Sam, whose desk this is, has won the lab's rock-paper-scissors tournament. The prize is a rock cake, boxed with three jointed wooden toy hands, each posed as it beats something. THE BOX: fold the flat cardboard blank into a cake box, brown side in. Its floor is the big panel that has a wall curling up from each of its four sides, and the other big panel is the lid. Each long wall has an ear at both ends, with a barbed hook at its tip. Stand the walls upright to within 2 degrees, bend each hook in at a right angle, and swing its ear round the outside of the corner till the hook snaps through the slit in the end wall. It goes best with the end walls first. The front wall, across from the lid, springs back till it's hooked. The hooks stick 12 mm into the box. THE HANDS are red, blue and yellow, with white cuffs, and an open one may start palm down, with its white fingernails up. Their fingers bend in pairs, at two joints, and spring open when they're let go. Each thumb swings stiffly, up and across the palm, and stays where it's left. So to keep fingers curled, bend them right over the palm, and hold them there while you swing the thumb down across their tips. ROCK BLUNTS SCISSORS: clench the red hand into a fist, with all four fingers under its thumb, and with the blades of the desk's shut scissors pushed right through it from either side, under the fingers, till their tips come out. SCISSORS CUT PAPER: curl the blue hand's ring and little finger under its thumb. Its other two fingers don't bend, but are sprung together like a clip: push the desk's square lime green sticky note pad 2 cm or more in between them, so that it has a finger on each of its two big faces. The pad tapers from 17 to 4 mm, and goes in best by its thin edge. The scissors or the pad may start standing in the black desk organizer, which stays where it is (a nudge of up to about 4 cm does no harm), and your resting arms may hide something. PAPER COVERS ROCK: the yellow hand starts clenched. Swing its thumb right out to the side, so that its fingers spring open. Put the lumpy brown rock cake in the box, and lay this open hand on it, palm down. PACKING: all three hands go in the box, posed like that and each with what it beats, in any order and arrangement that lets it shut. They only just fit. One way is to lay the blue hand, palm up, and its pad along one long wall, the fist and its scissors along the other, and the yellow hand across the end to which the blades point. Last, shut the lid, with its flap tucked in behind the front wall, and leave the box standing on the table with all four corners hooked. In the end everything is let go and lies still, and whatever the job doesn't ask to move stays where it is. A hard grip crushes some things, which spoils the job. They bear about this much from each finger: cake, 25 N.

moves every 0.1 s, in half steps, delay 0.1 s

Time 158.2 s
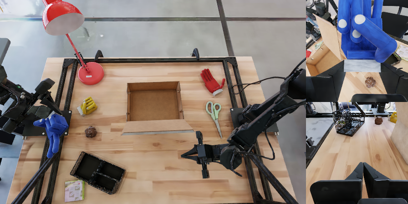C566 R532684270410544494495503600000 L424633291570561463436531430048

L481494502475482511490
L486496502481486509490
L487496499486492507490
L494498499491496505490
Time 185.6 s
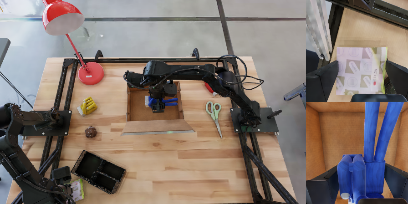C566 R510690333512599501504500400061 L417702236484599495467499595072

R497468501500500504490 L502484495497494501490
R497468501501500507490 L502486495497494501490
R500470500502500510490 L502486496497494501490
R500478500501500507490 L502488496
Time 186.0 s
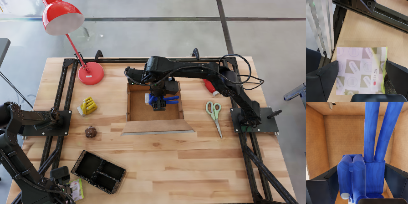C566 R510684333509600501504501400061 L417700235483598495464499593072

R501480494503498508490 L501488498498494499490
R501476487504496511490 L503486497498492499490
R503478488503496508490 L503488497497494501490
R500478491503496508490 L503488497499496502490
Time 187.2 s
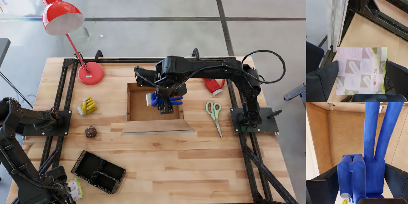C566 R511672327493599508510509401061 L418695235482598491453500588072

R502482492503498508490 L503488499
R502480490503496508490 L504488500498494499490
R503476488505496509490 L504484500499490502490
R503472484506494511490 L504478500497488501490
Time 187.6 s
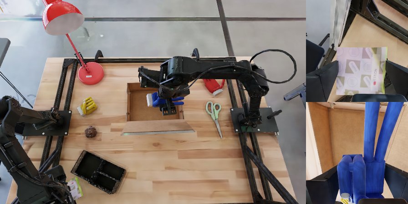C566 R512668324486598511513513402061 L418692236482598490449500586072

R502472486504496511490 L504478502497488501490
R502482492501496507490 L504484500498494499490
R502490496506474501490 L506482505498490499490
R500496500511448494490 L507474508497486501490
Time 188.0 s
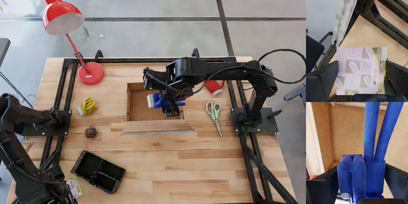C566 R513664322481597513517516403061 L419689236482598488443500582072

R499496502515436491490 L508470510497482501490
R498498499511450494490 L507476508500486500490
R500498500511450494490 L509478509498486499490
R500498500514442493490 L509478513498486499490
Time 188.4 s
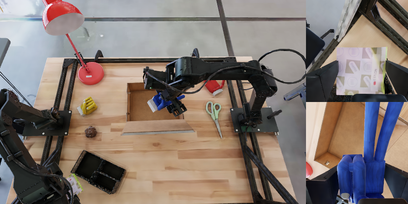C566 R513664322480597512552521417061 L420685238483598486435499576072

R500498500515432491490 L510476518498484499490
R498496499511452494490 L508482512500488500490
R498496499511452496490 L509484513501488498490
R499498502512442492490 L510482518499486497490
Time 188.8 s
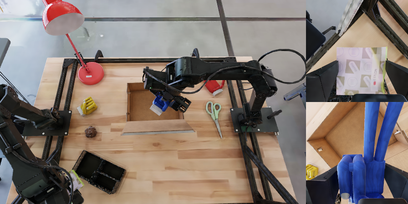C566 R513664322480597512581523446061 L422681241484598484428500569072

R499498502515432491490 L512480521499486497490
R500498500511456496490 L509486515498490499490
R500500500511456496490 L508488512499492497490
R498496499511450494490 L509488515499490497490
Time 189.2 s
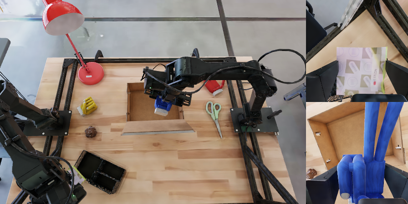C566 R513664323480597512595522479061 L424679244486598483423500564072

R497496501512442492490 L509486515499488497490
R499498502511450494490 L509488515500488500490
R500498500506472496490 L505492509
R500498500506470496490 L503492508498496499490
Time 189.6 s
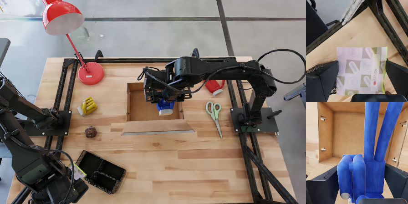C566 R513664323480597512597518517061 L425677248488598483418501558072

R497496501508462497490 L505490509498494499490
R499498502511454496490 L505492509498492499490
R500498500509458495490 L505492509499490497490
R500498500509462495490 L505492509498492499490
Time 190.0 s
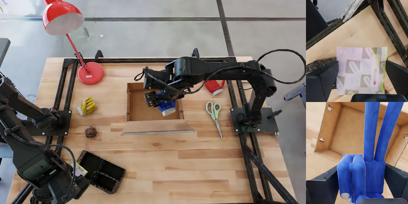C566 R513664323480597511590514542061 L426676249489598482416501554072

R500496500505476498490 L504494506
R498498499506474496490 L504496506500494500490
R499498502509464495490 L502494505500494500490
R497498501511454496490 L503494508498492499490
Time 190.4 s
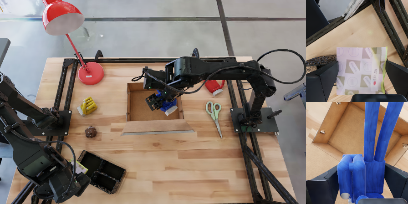C566 R513663323480597511579509560061 L426675251490598481414501550072

R500498500511454496490 L506494507498492499490
R500498500509458495490 L506494507498492499490
R500498500512446492490 L504494506498488499490
R498496499515432491490 L503494508497486501490
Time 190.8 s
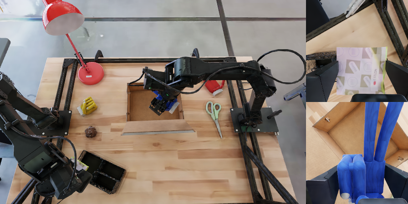C566 R513664323481597511556502583061 L427674252491598480411501545072

R498496499517426492490 L504492506499486502490
R498496499519414491490 L504492506498484504490
R500500500524400487490 L504492506497482503490
R500498500526390486490 L503496503497488501490
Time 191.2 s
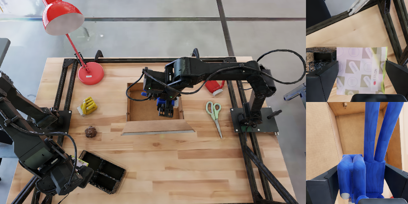C566 R512663323481598511503490599061 L427674254491597479407499536072

R500498500525390485490
R500498500515436491490
R499498502505478498490
hold
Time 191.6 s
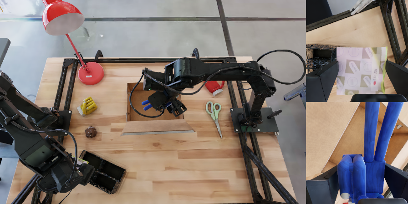C566 R512663323482598511446481582061 L427673254492597478405499532072

hold
hold
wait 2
L504498502499494502490
L508498506496484505490
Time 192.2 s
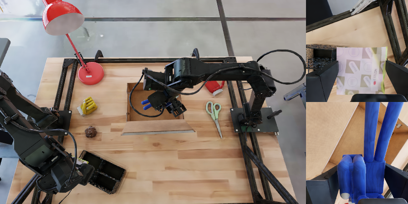C566 R512663323482598511447480583061 L427673254492597478405499532072

L514496513490468508490
L522494519485454513490
L529492524479440517490
L535488529476430520490
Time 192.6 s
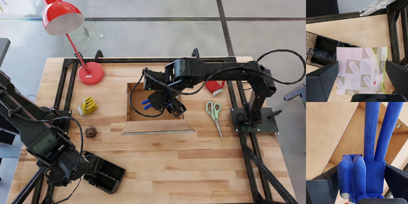C566 R512663323482598511447480583061 L430672256492595470401496513072

L539486535472422522490
L539482540469420525490
L539480544463418527490
L537478548461418528490
